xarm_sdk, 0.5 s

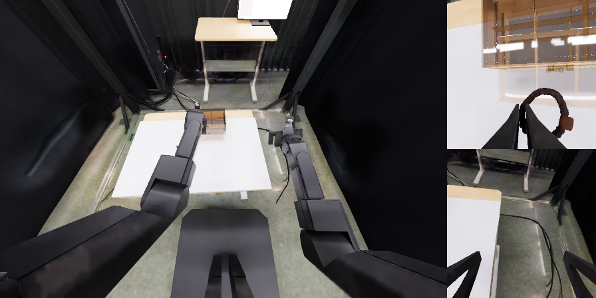R 612 -272 160, 86 -8 -51, 1 -99 16, 99. L 652 167 132, 40 21 -89, 3 -98 -22, 8. Base. Camera 218 22 660, 51 -1 -86, 0 -100 1
right.set_servo_cartesian([612.3, -272.0, 159.9, 162.1, -57.5, 15.8])
right.set_gripper_position(844)
left.set_servo_cartesian([651.7, 167.4, 131.7, -166.3, -23.6, -4.0])
left.set_gripper_position(65)
base.move(0.0, 0.0, 0.0)

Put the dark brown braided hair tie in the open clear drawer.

left.set_servo_cartesian([654.2, 155.9, 132.5, -166.4, -23.7, -4.6])
left.set_gripper_position(0)
